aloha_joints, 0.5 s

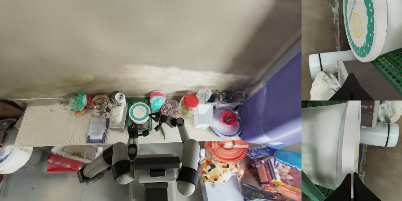R joints 8 18 -10 -98 -90 -58 6, 430 9 113, 36 92 -16, 5 15 99, 2. L joints 13 63 -58 -145 -70 63 1, 349 133 156, 94 1 -34, -34 0 -94, 0. Camera -90 35 1350, 46 -3 -89, -4 -100 1
[0.221, 1.106, -1.009, -2.522, -1.219, 1.099, 0.024, 0.00, 0.137, 0.322, -0.167, -1.703, -1.576, -1.013, 0.104, 0.03]

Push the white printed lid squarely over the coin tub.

[0.221, 1.106, -1.009, -2.522, -1.219, 1.099, 0.024, 0.00, 0.137, 0.323, -0.164, -1.698, -1.579, -1.016, 0.109, 0.17]
